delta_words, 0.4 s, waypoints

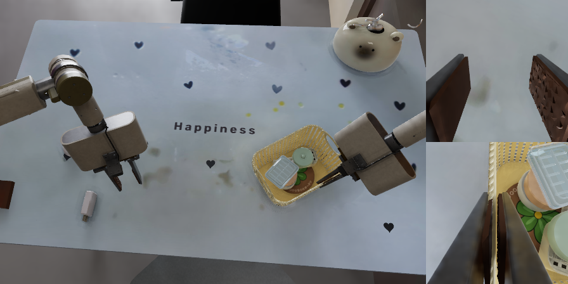R 214 763 221, -61 76 -23, -46 -11 88, 2. L -236 753 227, 15 91 -39, -95 3 -31, 41. Camera 849, -5 92 39, 100 5 0

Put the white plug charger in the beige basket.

R right 0 close 2 L left 121 down 15 near 19 tipaway 1 cw 25 tipleft 1 close 1
